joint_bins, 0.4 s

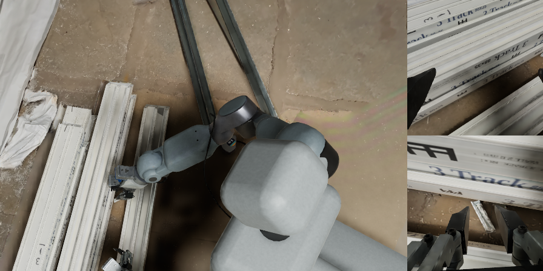R joints -20 69 -52 59 64 -28 10, 558 -38 49, 42 28 -87, 56 -83 0, 29. L joints 92 -76 -28 -115 -10 29 2, 422 204 228, 81 -13 -57, -16 -99 0, 101. Camera -6 314 1836, 21 -36 -91, -87 -49 0

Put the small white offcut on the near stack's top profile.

128 133 127 120 127 131 125 73 128 128 128 128 128 128 128 255
